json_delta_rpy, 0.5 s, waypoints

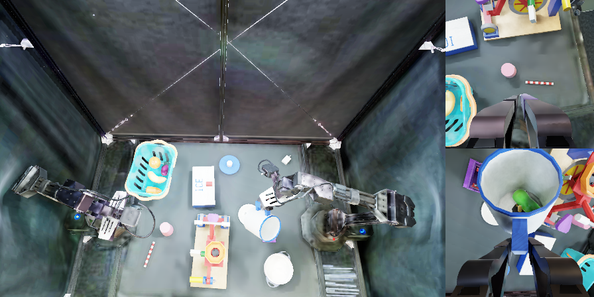R 24 -166 275, -10 33 -94, -38 86 34, 17. L -50 297 305, -7 -39 -92, -98 19 0, 0. Camera -229 5 1247, 44 -1 -90, 2 -100 2

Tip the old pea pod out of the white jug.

{"right": {"position": {"x": -68.9, "y": 22.0, "z": 3.5}, "rotation": {"roll": 0.4, "pitch": -13.9, "yaw": 19.9}, "grip": 0.00}, "left": {"position": {"x": 0.1, "y": 0.1, "z": -0.1}}}
